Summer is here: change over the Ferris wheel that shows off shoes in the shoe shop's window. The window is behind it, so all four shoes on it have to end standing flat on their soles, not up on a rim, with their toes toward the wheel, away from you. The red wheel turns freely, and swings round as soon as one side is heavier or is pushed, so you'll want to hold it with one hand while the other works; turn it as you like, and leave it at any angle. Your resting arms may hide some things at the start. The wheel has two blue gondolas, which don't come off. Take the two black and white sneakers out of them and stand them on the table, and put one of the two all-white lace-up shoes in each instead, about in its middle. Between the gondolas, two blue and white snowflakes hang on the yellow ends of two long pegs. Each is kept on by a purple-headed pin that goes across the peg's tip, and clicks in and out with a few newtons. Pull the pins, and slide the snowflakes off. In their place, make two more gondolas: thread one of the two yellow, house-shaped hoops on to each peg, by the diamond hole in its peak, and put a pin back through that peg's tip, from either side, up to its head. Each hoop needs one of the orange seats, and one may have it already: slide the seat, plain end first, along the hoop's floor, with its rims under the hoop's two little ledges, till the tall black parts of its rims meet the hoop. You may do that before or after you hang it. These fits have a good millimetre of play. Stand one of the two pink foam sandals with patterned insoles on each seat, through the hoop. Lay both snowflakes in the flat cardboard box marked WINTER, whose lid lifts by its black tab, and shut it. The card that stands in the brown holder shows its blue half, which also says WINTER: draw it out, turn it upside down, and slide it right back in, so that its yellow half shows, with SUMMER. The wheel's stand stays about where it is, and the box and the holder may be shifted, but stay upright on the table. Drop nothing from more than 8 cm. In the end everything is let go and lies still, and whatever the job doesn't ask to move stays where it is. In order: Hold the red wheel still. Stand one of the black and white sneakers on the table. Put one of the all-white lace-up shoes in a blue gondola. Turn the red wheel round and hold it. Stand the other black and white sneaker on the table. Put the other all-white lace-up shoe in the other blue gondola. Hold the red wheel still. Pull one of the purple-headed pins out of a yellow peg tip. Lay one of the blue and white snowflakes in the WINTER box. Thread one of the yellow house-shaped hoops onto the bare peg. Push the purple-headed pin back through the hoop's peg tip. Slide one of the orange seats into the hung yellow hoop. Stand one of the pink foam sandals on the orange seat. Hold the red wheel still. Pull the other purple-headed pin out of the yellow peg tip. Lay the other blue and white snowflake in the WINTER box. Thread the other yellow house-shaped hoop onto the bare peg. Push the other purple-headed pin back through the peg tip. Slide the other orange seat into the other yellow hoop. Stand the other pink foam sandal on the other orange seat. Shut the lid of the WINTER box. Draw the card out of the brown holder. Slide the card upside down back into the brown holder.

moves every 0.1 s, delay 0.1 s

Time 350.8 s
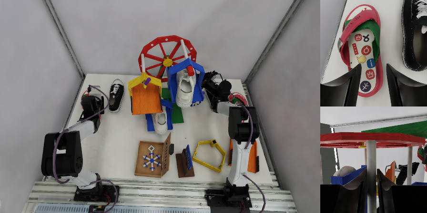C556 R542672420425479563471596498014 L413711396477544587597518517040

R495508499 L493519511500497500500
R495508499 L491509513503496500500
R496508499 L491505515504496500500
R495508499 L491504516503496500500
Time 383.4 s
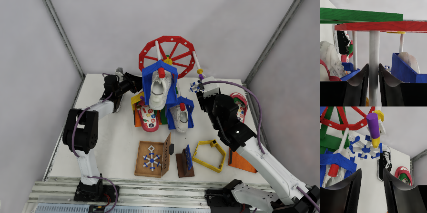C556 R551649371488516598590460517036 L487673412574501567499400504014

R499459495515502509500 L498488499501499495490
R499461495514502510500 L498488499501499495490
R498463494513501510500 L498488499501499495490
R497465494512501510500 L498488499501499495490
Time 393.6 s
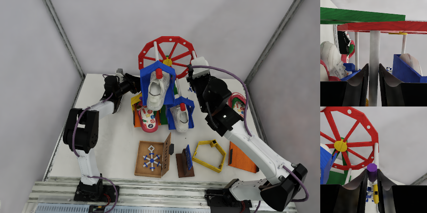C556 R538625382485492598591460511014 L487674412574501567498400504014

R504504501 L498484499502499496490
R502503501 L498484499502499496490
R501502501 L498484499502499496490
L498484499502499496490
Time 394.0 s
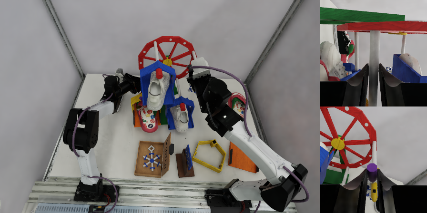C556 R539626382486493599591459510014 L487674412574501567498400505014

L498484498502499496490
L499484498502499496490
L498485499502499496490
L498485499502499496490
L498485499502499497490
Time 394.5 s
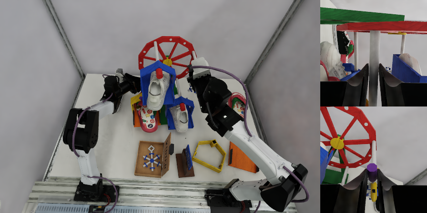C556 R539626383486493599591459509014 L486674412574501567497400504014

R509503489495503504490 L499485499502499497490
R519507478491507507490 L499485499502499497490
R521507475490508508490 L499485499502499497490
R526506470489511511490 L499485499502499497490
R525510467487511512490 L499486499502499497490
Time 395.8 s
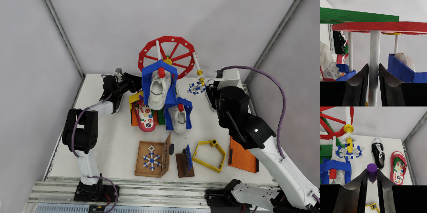C556 R561632359513523597598482492014 L485672412573499568494400505015

R525517467485513512490 L501497500
R526523469482515514490 L502498500
R527527472481517515490 L502498501
R523537481480517515490 L502498501
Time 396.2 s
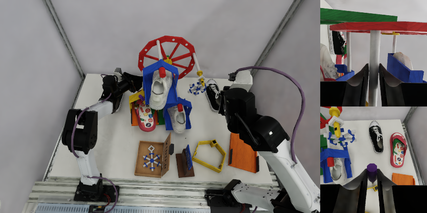C556 R568636351520537591598492481014 L485671412573498568494400505014

R516546489479516515490 L502499501
R507552498479514515490 L502499501
R501553505480513515490 L502499501
R497545506484509512490 L502499501
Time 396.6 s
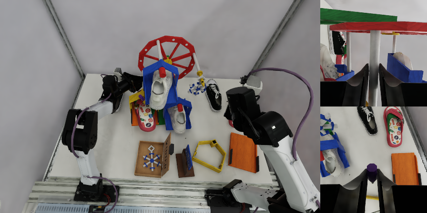C556 R574647349528556578594501466014 L485671412573498568494400505014

R494546509484509511490
R494545511485509512490
R495541512487509511490 L502499500
R495545513486509511490
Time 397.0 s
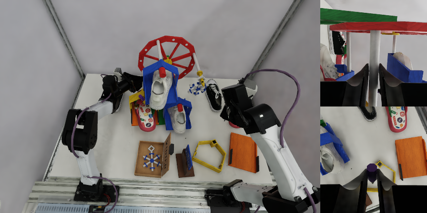C556 R575660352529569567590504457014 L485671412573498568494400505014

R494546514486510512490 L502499500
R494540514488509511490
R494543517487510512490 L502499500
R492544518487510513490
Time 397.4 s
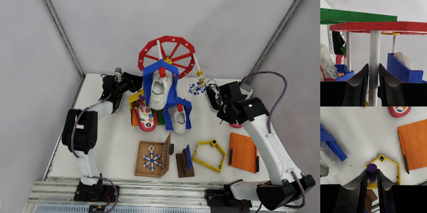C556 R575672355528580554585505448014 L485671412573498568494400505014

R493539517489509512490
R493542516488510512490
R493543516488510512490
R494539515489510511490
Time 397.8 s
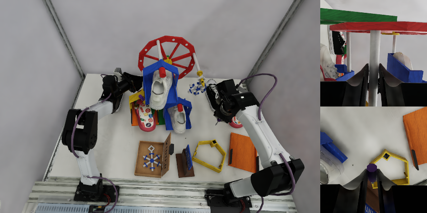C556 R575683359524588541579507440014 L485671412573498568494400505014

R494543516488510511490
R494545516487511512490
R494540514488510511490
R495543514487511511490
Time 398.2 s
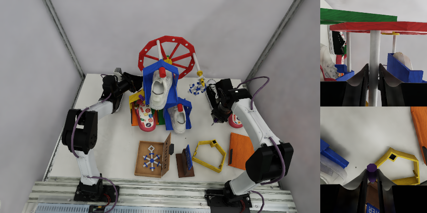C556 R575696364518594527572506431014 L485671412573498568494400505014

R493542515488511512490
R494536515489510511490
R494537517489511511490
R493536519489511512490
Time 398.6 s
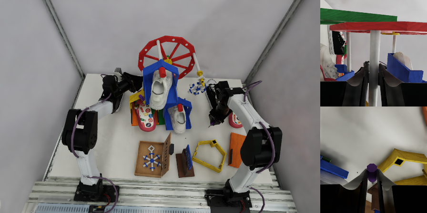C556 R575709366512599512565502424014 L485671412573498568494400505014

R493530518491510511490
R494532515491509510490
R494529511493508508490
R494526511494507507490
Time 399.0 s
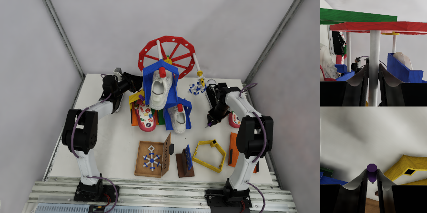C556 R575720370504600502559500419014 L485671412573498568494400505014

R494520509496506505490
R495517507497504504490
R496515505499503502490
R497514504499502502490
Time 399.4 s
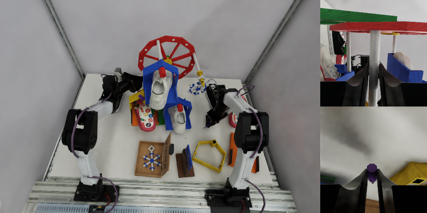C556 R574725372500600501556500417014 L485671412573498568494400505014

R497516501498502501490
R498519497496502501490
R498520494495502501490
R498520493495502501490
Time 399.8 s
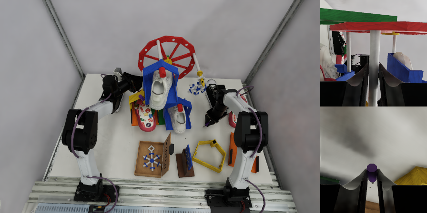C556 R574727374500600503556503417014 L485671412573498568494400504014

R498519494495502501490
R498515494495502501490
R498513494495502501490
R498511493495502501490 L502499500
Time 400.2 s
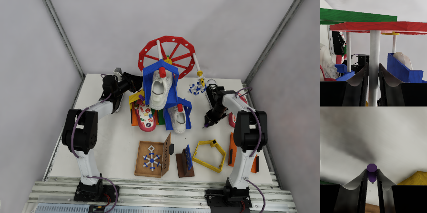C556 R574729374500600503556503417014 L485671412573498568494400504014

R498510493495502501490
R498509492495502500490
R499509492495502500490
R499508492495502500490
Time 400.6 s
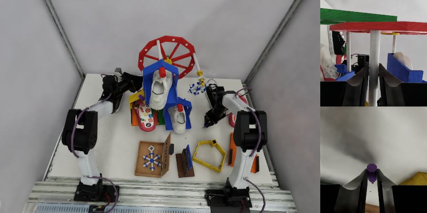C556 R574730374499600502556502417014 L485671412573498568494400504014

R499506494496501500490
R499503495
R499500497
R499498498
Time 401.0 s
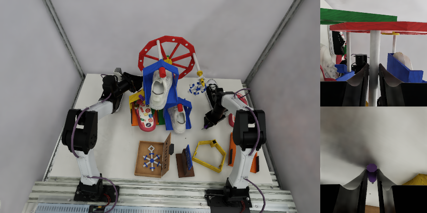C556 R573732373499600500554500416014 L485671412573498568494400504014

R499498498
R500498499
hold
hold
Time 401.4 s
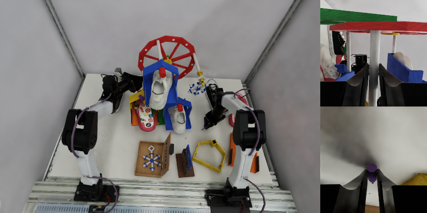C556 R573732373499600499554499416014 L485671412573498568494400504014

R500502501
R500505501
R500505501
R500508501
R500510502
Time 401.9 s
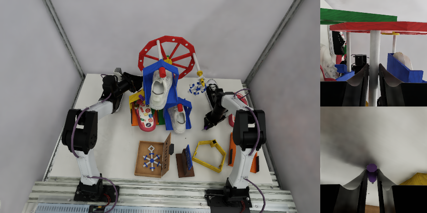C556 R573733372499600498554498416014 L485671412573498568494400504014

R500510503
R500512504
R500512504
R500500500500500500490
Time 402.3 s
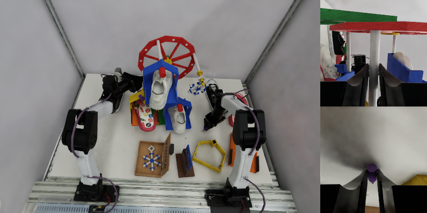C556 R574734371499600497554498416014 L485671412573498568494400504014

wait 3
R500500502501500500532
R500501502501500500532
R500501502501500500529
R500501503
R500501503
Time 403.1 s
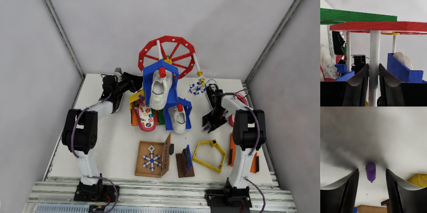C556 R574734371499600496554497416045 L485671412573498568494400504014

R500501502
R500501502
R500494502
R500488502
R500474502
R500460502
R498447502506499500500
R497438500509498500500
R494435493515497500500
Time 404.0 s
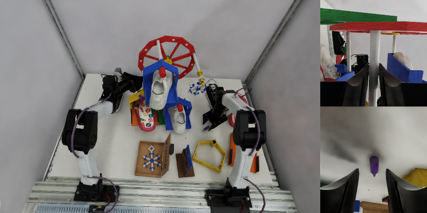C556 R573726372499600500554500416045 L485671412573498568494400504014

R491435492519496499500
R487440489523494499500
R486446489525493498500
R486451493527493498500
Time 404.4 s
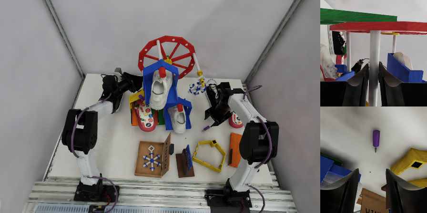C556 R570709368498598519557516420045 L485671412573498568494400504014

R488452497528494497500
R489451500529494497500
R489450502530494497500
R489449503531495497500
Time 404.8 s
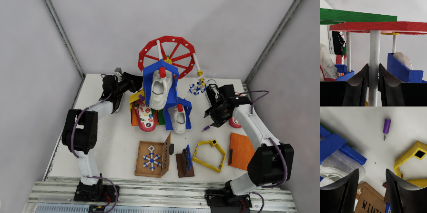C556 R566696365497590543562535430045 L485671412573498568494400504014

R489448504531495497500
R489448506531496496500
R489447508531497496500
R490448510532498496500
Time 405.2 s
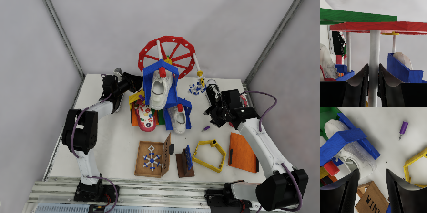C556 R562684364496576565565551444045 L485671412573498568494400504014

R490447511532499496500
R491445513533500496500
R491442514533501496500
R492441515534502496500
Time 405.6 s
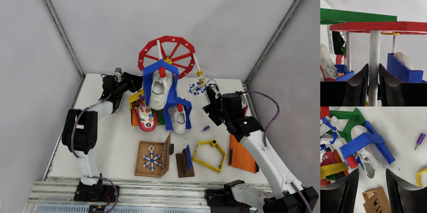C556 R558672365496557582567563460045 L485671412573498568494400504014

R493440515534503497500
R493439515535503497500
R493436515535504497500
R493434514536504497500
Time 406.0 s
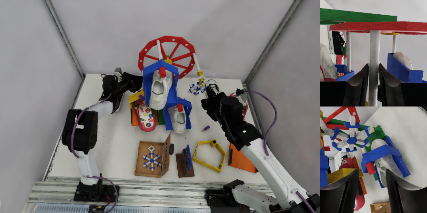C556 R555661369497533594569569478045 L485671412573498568494400504014

R493432512536504498500
R493431510536504498500
R494429508536504499500
R497441505529504500500
